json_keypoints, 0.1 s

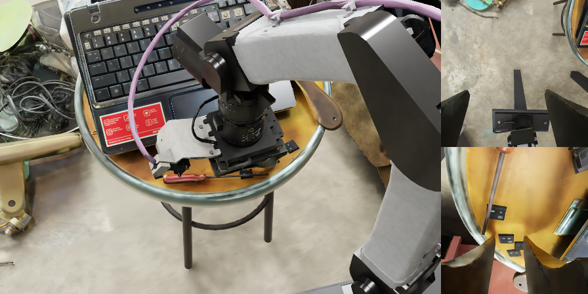R 242 -145 17, 0 -1 -100, 99 12 0, 31. L 277 280 317, 47 2 -88, 3 -100 0, 87. Camera -120 4 713, 48 -12 -87, -23 -97 0
{"right": {"points": [242.5, -144.7, 136.9, 216.6, -148.5, 17.1, 267.5, -142.4, 16.8]}, "left": {"points": [219.8, 278.0, 422.8, 278.4, 226.5, 317.1, 275.1, 333.5, 317.3]}}

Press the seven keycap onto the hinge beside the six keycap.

{"right": {"points": [242.3, -144.1, 129.2, 217.0, -149.2, 9.9, 260.4, -144.0, 8.5]}, "left": {"points": [219.7, 277.9, 423.0, 278.4, 226.4, 317.3, 275.1, 333.3, 317.5]}}
